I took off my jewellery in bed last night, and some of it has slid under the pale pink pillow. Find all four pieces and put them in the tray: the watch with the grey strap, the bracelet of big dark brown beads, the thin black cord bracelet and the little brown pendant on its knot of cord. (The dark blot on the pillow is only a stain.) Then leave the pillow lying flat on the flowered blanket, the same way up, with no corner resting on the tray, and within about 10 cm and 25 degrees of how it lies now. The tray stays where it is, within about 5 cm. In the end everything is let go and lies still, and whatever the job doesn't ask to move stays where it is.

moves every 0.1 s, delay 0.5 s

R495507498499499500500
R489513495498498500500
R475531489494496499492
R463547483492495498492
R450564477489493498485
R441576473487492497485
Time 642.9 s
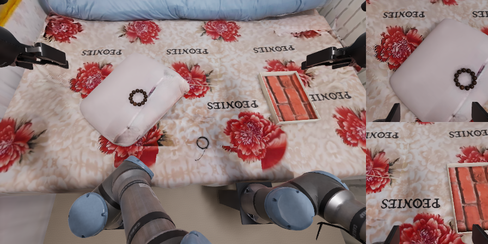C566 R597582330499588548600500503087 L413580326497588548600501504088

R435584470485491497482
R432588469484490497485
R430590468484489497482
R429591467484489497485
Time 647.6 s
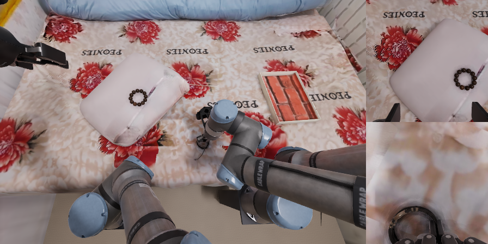C566 R534680304500600500594500535005 L413580326497588548600501504088

R498480501
R498487500
R499492500
R499495500
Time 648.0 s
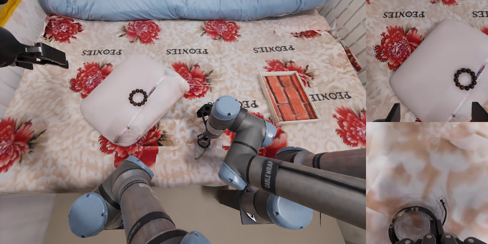C566 R534674304501600500594499535005 L413580326497588548600501504088

R499497501
R498498501
R498498501
R498498501
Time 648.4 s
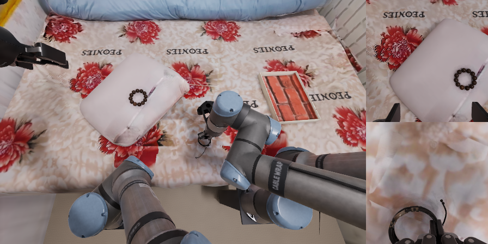C566 R534669304501600500594499535004 L413580326497588548600501504088

R498498501
R498498501
R499498501
R499499500
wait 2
R505494502
R512488504
R531476510
R547466516500501501495
R569465523500505501495
R585466528500508501495
R597475531500513500495
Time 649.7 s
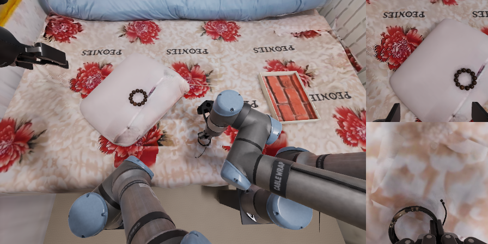C566 R534668304501600500594500535004 L413580326497588548600501504088

R605483533500516500495
R610490534500517500495
R613494534500518500495
R614497535500519500495
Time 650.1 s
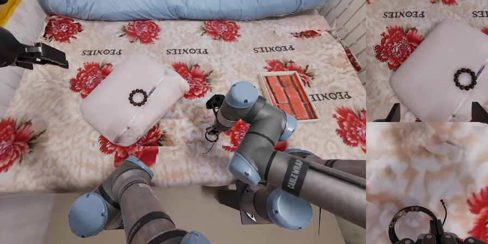C566 R546661309500600500594500533004 L413580326497588548600501504088

R615499535500519500495
R615499535500519500495
R616500535500519500495
R616500535500519500495
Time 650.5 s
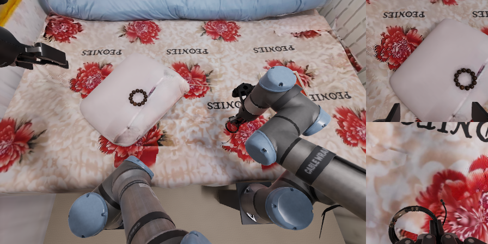C566 R571657317500600500598500520004 L413580326497588548600501504088

R616500535500519500495
R616502535500519500495
R616503535500520500495
R611511534500518500496
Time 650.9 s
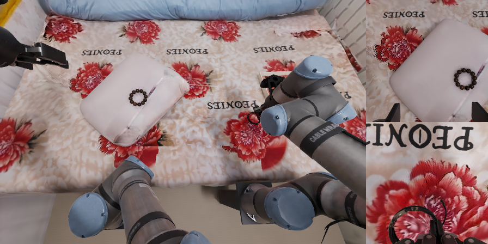C566 R595656325500600500600500507004 L413580326497588548600501504088

R606519532500517500496
R589534527500514500496
R574547522500510500496
R553554515500507500496
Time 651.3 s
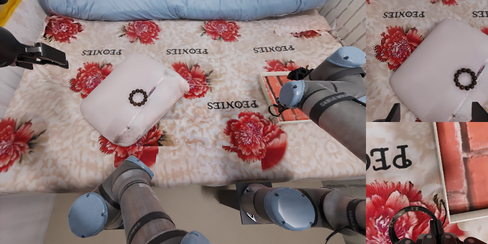C566 R622656334500600500600500491004 L413580326497588548600501504088

R536557510500504500496
R522549506
R513541503
R507530500
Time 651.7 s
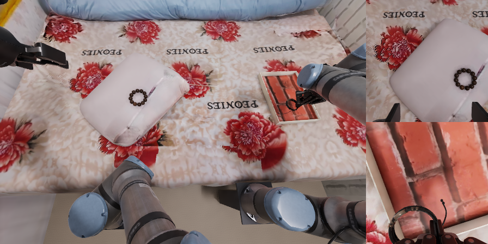C566 R649661343500600500597500475004 L413580326497588548600501504088

R503522499
R502514499500500500522
R501508499500500500522
R501505498500500501522
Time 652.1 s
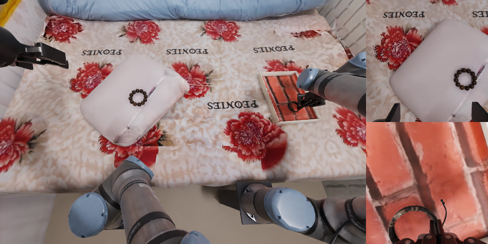C566 R657673346500600500596500472004 L413580326497588548600501504088

R500503498500500501522
R500502498500500501514
hold
hold
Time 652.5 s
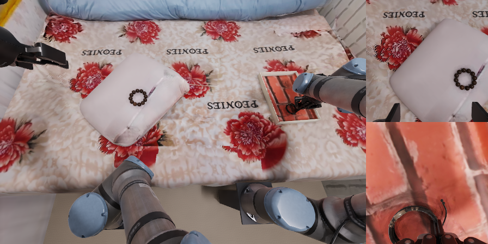C566 R658679346500600500596500472004 L413580326497588548600501504088

hold
R500495499
R500489499
R496471500
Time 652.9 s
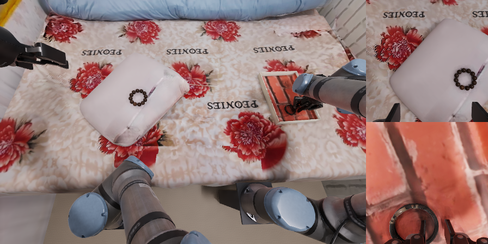C566 R658679346500600500596500472026 L413580326497588548600501504088

R492454501
R481434502500499499500
R470420503
R453416503500498499500
R440416503
R423430503501497500500
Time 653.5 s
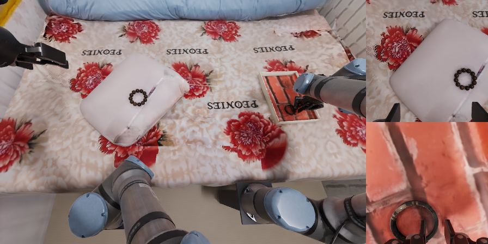C566 R658677346499600500596501472026 L413580326497588548600501504088

R410444502501496500500
R399462502501496500500
R391476501500495500500
R387486501500496500506
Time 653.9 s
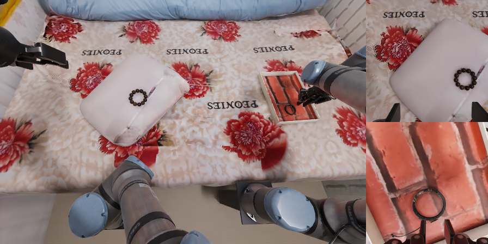C566 R651660346499600499596501473026 L413580326497588548600501504088

R384491502500495500506
R383494502500496500507
R383496502500495500507
R383496501500496500506
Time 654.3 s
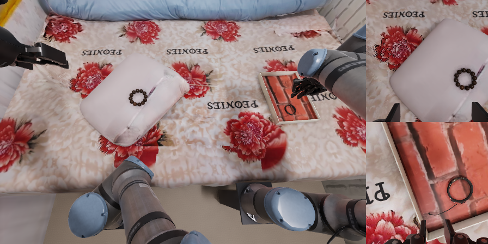C566 R628645347499600500597501476026 L413580326497588548600501504088

R383497501500495499500
R382497501500496499500
R382497501500496499500
R382496502500496500500
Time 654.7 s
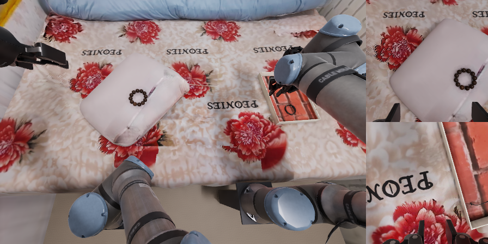C566 R600643348499600500598501480032 L413580326497588548600501504088

R382496502500495500500
R382496502500495500505
R382497502500495500505
R381497502501495500506
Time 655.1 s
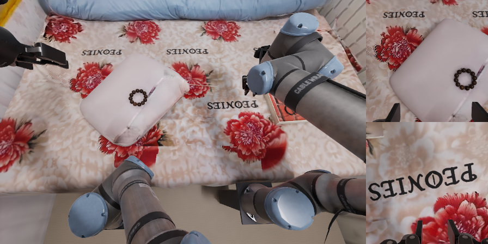C566 R572643348500600499599500483035 L413580326497588548600501504088

R381497502501496500506
R381497502501496500505
R381497502500496500500
R382497502500496500500
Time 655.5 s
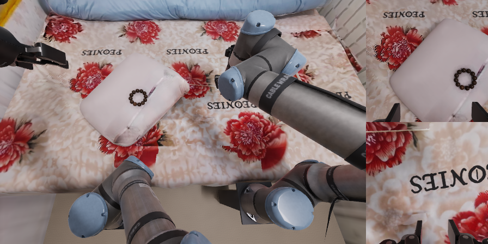C566 R544642348500600499599500487035 L413580326497588548600501504088

R382497502500495500500
R381497502500495500500
R381497502500495500500
R387497501500496500500
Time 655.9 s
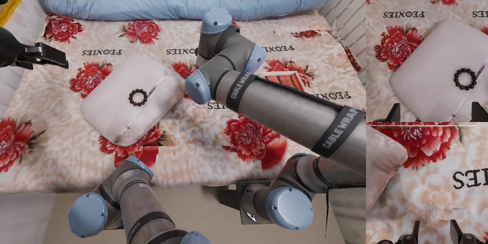C566 R519642349500600500600500490041 L413580326497588548600501504088

R392497501500496500500
R412498501500497500505
R430498500500497500505
R453499500500498500505
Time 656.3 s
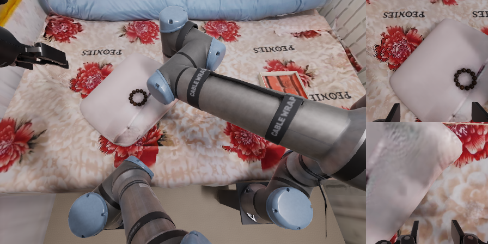C566 R488641349500600500600500495043 L413580326497588548600501504088

R471499499500499500505
R484499499
R492499499
R496499499
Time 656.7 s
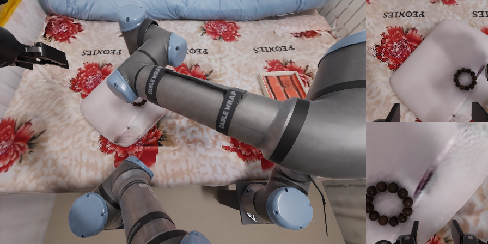C566 R466641350500600499600500497043 L413580326497588548600501504088

R497499500
R498499500
hold
hold
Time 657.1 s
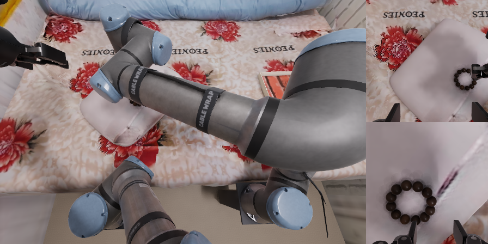C566 R457641350500600499600500499048 L413580326497588548600501504088

hold
hold
R500504501
R500508501
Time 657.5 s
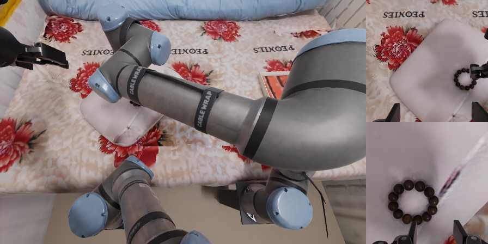C566 R457640349500600499600500499048 L413580326497588548600501504088

R501518503
R501528504
R502536505
R502542506
R502540505
R502537504
R502531503
R502525502
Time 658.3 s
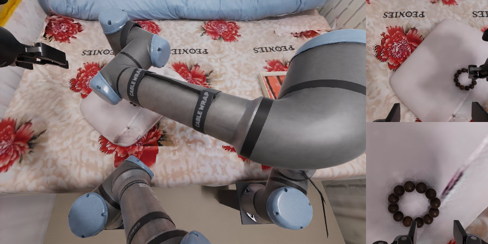C566 R456645350500600499600500499048 L413580326497588548600501504088

R502518501
R502513501
R502508500501500500460
R502506500501500500460
